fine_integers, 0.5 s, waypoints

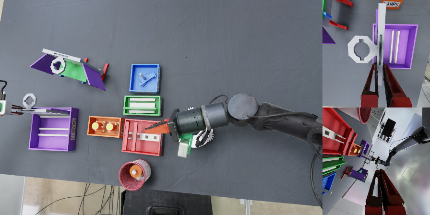R 305 -89 209, -21 97 -13, -41 4 91, 0. L 366 410 151, 1 -26 -97, -100 1 -1, 12. Camera 297 -210 676, 13 19 -97, 1 -98 -19
30487,-8932,20918,-6820,21668,19830,0,36625,40964,15143,20717,-20987,2874,1182

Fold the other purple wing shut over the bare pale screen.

30469,-8914,20929,-6820,21660,19840,0,36534,40941,15093,20665,-20879,2793,2682
